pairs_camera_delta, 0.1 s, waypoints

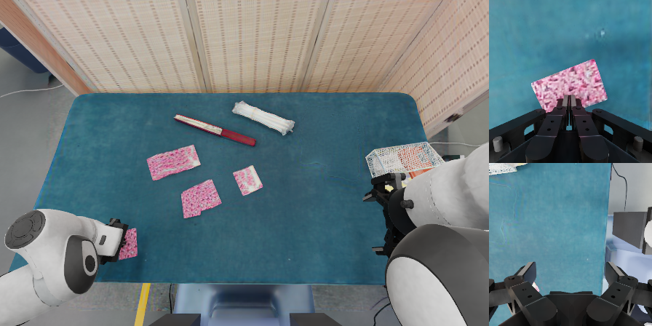R 245 115 432, 0 38 92, -1 92 -38, 85. L -385 246 707, 2 39 92, -14 91 -39, 2. Camera 763, -1 -39 -92

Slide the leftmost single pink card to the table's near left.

L: position x=+0 y=-17 z=-14 rotation rx=+0.4 ry=-0.1 rz=-0.3 grip=-1
